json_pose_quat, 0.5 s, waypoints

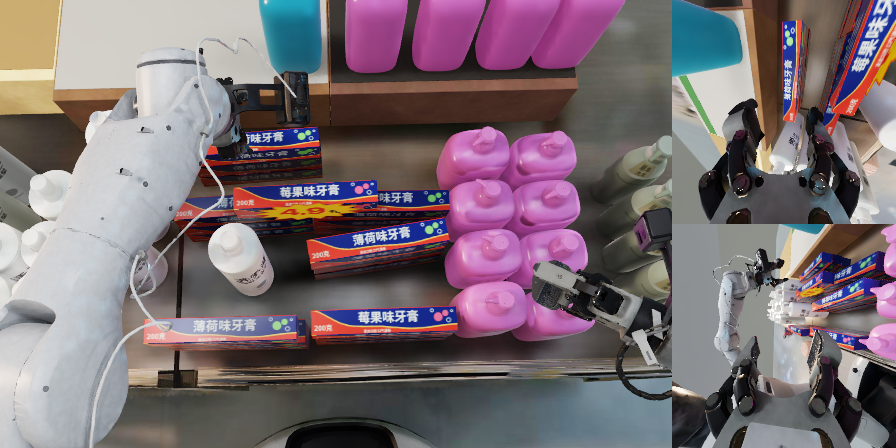R 378 -240 367, 53 82 -22, 4 -28 -96, 70. L 629 138 272, 31 -17 -94, -95 -5 -30, 60. Camera 242 12 1127, 26 -1 -97, -3 -100 0
{"right": {"position": [0.378, -0.240, 0.367], "rotation": [0.580, -0.767, 0.150, -0.229], "gripper": 0.070}, "left": {"position": [0.629, 0.138, 0.272], "rotation": [0.048, -0.705, 0.687, -0.171], "gripper": 0.060}}

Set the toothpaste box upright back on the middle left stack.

{"done": true}
